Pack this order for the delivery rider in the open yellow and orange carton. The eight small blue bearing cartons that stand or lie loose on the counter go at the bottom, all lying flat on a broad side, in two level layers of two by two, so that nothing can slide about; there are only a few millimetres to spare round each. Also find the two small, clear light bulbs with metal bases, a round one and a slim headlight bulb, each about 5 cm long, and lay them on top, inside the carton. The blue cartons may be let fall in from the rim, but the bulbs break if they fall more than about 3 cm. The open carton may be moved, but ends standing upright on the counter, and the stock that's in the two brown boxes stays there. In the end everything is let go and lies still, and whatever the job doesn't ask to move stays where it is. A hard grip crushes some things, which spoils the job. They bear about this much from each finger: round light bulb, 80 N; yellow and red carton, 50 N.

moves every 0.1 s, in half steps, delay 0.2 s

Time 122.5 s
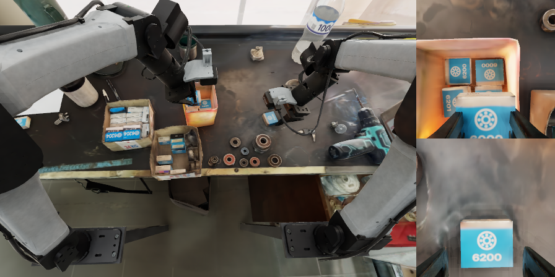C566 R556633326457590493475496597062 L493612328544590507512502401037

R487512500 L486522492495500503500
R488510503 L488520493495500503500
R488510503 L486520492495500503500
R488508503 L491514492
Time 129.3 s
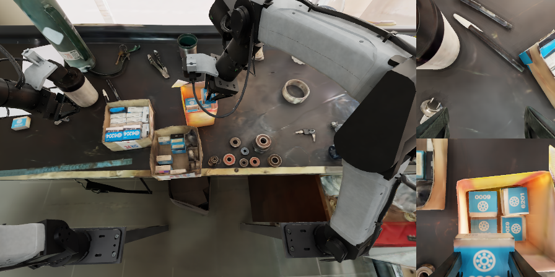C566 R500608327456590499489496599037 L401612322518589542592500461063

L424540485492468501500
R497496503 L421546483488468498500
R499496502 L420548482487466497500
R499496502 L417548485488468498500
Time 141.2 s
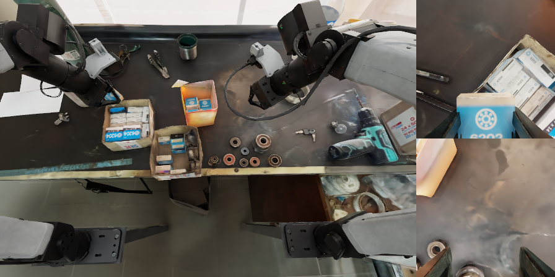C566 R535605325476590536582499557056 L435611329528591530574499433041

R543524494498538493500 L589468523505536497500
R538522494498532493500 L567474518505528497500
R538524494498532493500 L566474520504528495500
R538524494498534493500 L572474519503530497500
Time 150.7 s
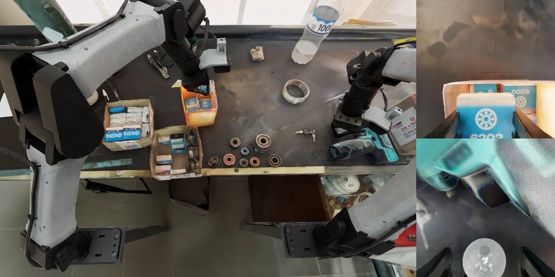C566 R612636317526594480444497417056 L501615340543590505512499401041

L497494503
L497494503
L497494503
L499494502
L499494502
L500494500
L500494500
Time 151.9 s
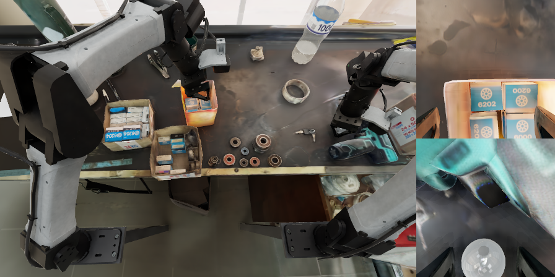C566 R612636317525595480444497417049 L501615340543590505512499401084

R500498503501500498490 L502494501
R500500503501500498490 L503494503
R500500500500500500490
R500498500500500500490
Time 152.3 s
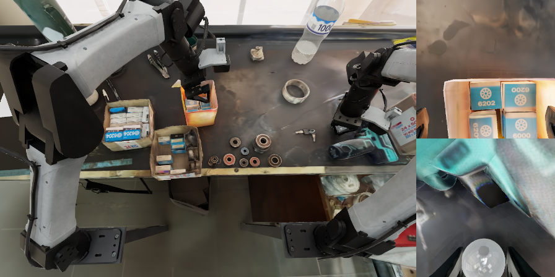C566 R612636317525595480444497417034 L501614340543590504512499401098

R500498500500500500490
R500498500500500500495
R500500503500500500495
R500500503500500500495
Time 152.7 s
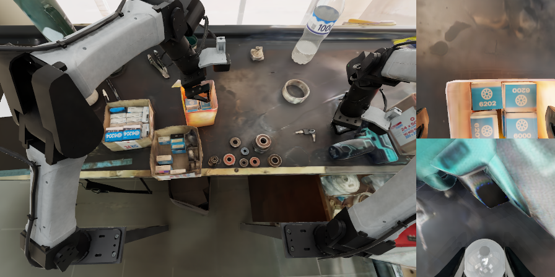C566 R612636317525595480444497417030 L501614340543590505512500401098

R500498503501500498505
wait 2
R485482506500496500507 L487484497500498500495
R470464509501490498500 L472466493500498500495
R448456517504480498500 L449456487501496498494
R428452522508472499500 L430444482505496497494
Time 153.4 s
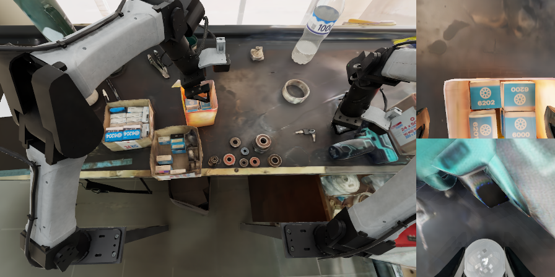C566 R611635317525594479444497417030 L500614340543590504512498401095

R427446521511468499500 L425442475507496495494
R429450515511468499500 L426458471508496493494
R430460508506466499500 L425480463503496493494
R429468499503464500500 L420494456499496494494
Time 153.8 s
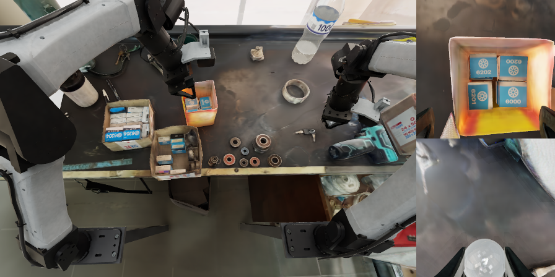C566 R601631322528595486456500410030 L489607338543590506516499401086

R451478491500472500500 L444496468501498496494
R453478491501472498500 L447498470502498494494
R451476494503468500500 L442502464502498494494
R440474495503462500500 L425506456501494493494
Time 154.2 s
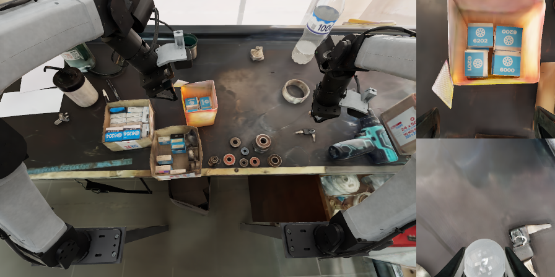C566 R590627324530595493470502405030 L477606333544589509521499402078

R457478493503470500500 L445500469502496494494
R458478495503470500500 L448500469502498494494
R454480496503468500500 L444506465503498493494
R442476499504462501500 L426512458502494494494
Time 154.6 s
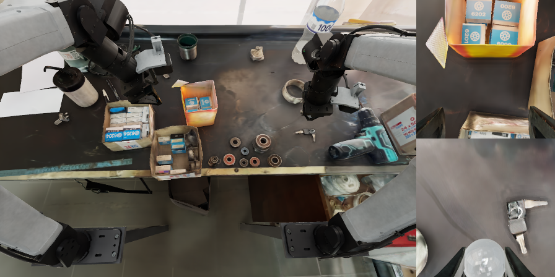C566 R582625325530595498484503401030 L466607329545589511525499403069

R456478498504470501500 L445506469502496494494
R458478497504470501500 L450506470503498493494
R454478499504468501500 L444510468503498493495
R443476501506462502500 L425514463503494493500
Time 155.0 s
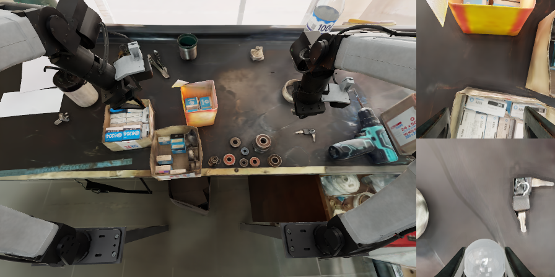C566 R574623326530595503499504400030 L455608325546588514530499404060

R457476499506470502500 L447508473505498494500
R459474500506470502500 L450508476505498494500
R453474501506468502500 L446510475503498493500
R442474505507462503500 L427514472503496493500
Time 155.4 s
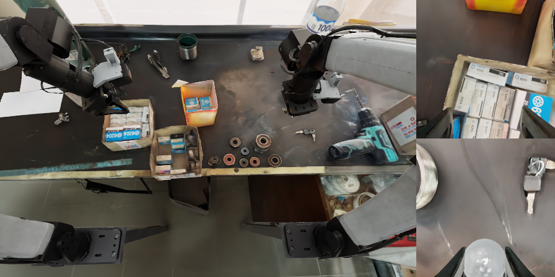C566 R567622327529595509512505401030 L445609322547586516535499406057

R455474505506470505500 L449510474503498493500
R455470505506468505500 L453512472503500493500
R450466508508466506500 L447512473503500493500
R438462514509460508500 L430514472503496493500
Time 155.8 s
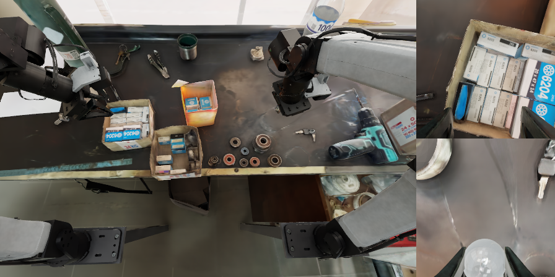C566 R560621327527595513527505404030 L433610320549585521539500408057

R450462514509470508500 L452512477502498494500
R450460514509468508500 L455516479501500493500
R446462513509466508500 L449520480499500492500
R435460514511460509500 L429524484500496490500
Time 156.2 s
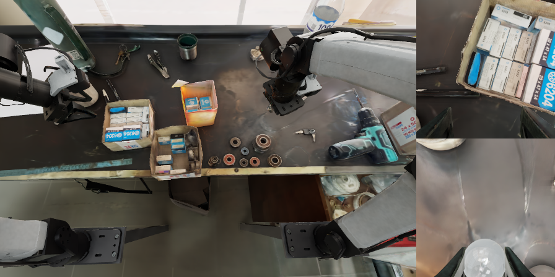C566 R554620328524596517541506409030 L421610319549583526544502410057

R449464513509468508500 L451522491501498493500
R449464513509468508500 L449516500503500493500
R443464513509466508500 L443512503505500494500
R433462513509460508500 L424516505506496492500
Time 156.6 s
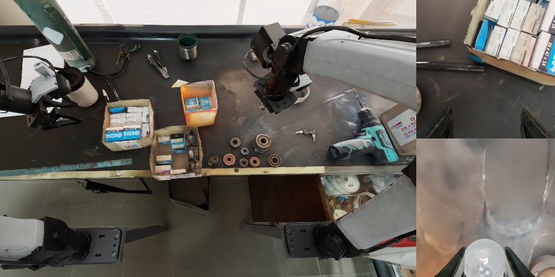C566 R547618329519596521552508415030 L411613317550583527548500412057

R447468509507468508500 L449516503503498493500
R448472510505468507500 L451516504503500493500
R443474511505466507500 L442514505503498493500
R432474512505460507500 L423518507505496494500
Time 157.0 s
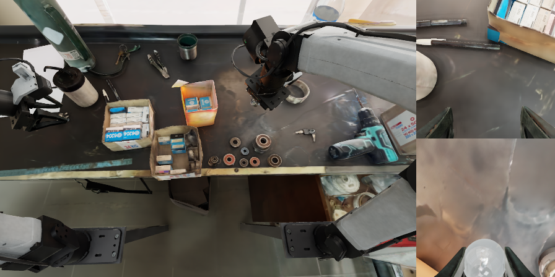C566 R539615330513595527565512425030 L399614317551581530551500414057

R447486506502468504500 L445516505504498495500
R444490506501464506500 L449518506505500494500
R434486509501460506500 L444518506505498494500
R428484509501458506500 L438522507505496494500
